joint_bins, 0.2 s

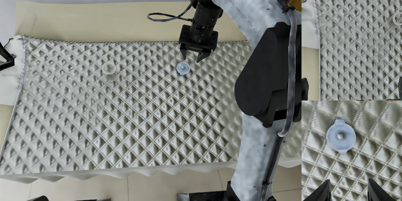R joints 8 127 119 -81 0 26, 427 -172 103, 0 0 -100, -31 -95 0, 40. L joints 13 78 97 -84 7 12, 276 278 293, 45 -1 -89, -1 -100 1, 98. Camera 57 -6 556, 44 -5 -90, -6 -100 3

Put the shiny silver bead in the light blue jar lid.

done
